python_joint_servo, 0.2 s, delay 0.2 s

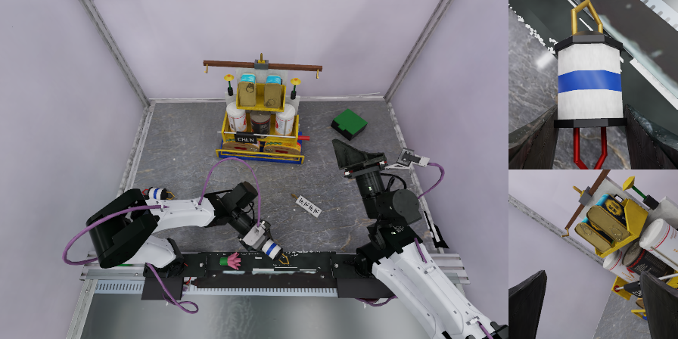R joints 23 27 18 27 9 56, 255 -191 330, 92 23 31, 38 -45 -81, 70. L joints -55 85 32 -7 58 64, 57 6 65, -54 -71 -45, -75 65 -13, 47. Camera -108 16 857, 49 3 -87, 1 -100 -3
right.servo_j([0.409, 0.479, 0.321, 0.477, 0.154, 0.970])
right.gripper.move(0.070)
left.servo_j([-0.961, 1.487, 0.560, -0.115, 1.011, 1.119])
left.gripper.move(0.047)

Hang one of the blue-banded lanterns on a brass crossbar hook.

right.servo_j([0.619, 0.735, 0.723, -0.032, 0.056, 0.735])
left.servo_j([-0.780, 1.232, 0.371, 0.426, 1.081, 0.628])
left.gripper.move(0.002)
